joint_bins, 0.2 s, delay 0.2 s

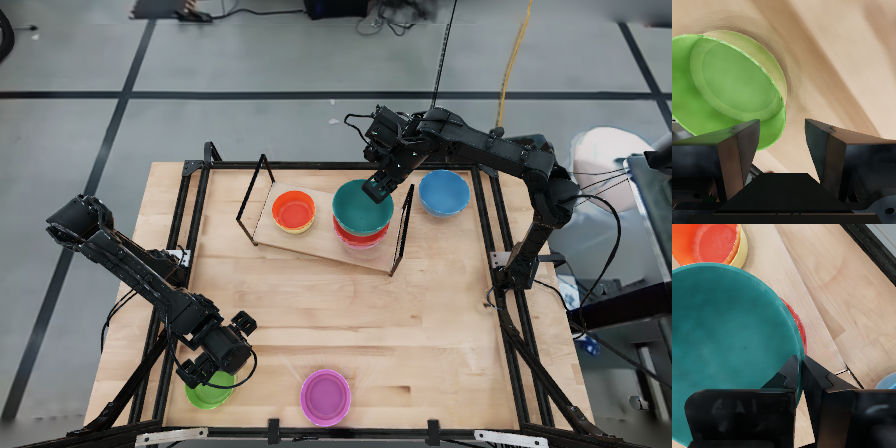R joints -29 105 100 -69 -6 14, 179 -101 207, 5 30 -95, 75 -64 -16, 2. L joints -39 85 46 -36 14 -3, -214 266 61, -34 -5 -94, 74 -63 -23, 36. Camera -255 4 932, 42 1 -91, 1 -100 0

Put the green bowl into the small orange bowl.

128 127 119 136 128 128 0 128 129 126 131 128 128 0
